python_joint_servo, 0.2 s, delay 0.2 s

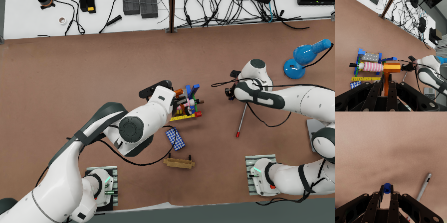R joints -2 22 20 -126 0 134 31, 460 -356 50, -26 5 -96, -23 -97 2, 20. L joints -39 -12 -12 -120 -2 141 -68, 388 18 454, 38 -41 -83, 17 -85 50, 14. Camera 237 72 1203, 14 -1 -99, -7 -100 0
right.servo_j([-0.043, 0.389, 0.354, -2.198, 0.004, 2.336, 0.535])
right.gripper.move(0.020)
left.servo_j([-0.683, -0.205, -0.217, -2.092, -0.031, 2.467, -1.192])
left.gripper.move(0.014)

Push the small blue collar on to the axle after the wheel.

right.servo_j([-0.093, 0.119, 0.464, -2.219, 0.349, 2.104, 0.428])
right.gripper.move(0.000)
left.gripper.move(0.000)
